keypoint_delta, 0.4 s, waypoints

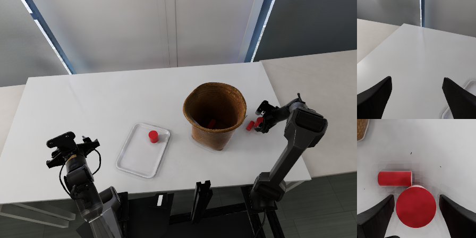R 391 947 552, -31 93 20, 59 2 81, 72. L -393 692 330, -49 50 72, 85 10 51, 79. Camera 972, -2 85 53, 100 2 0

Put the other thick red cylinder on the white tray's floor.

R497500501497499498503499505 L500500500503501503496499498
